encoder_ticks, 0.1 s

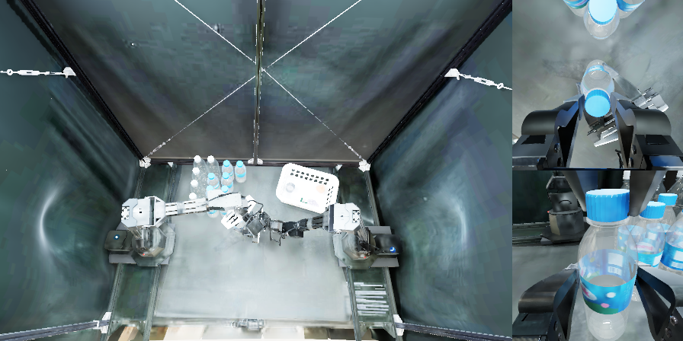R joints -9 26 34 -1 -60 0, 74 78 121, 13 99 -1, 99 -13 1, 50. L joints 10 12 -9 -1 88 53, 76 67 195, 0 2 -100, 72 -69 -1, 28. Camera -230 13 1252, 45 -1 -90, 1 -100 2
1941,2349,2434,2040,1362,2050,50,2167,2183,1948,2039,3048,2654,28

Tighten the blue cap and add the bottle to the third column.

1941,2349,2435,2040,1363,2050,28,2167,2176,1953,2036,3043,2946,16
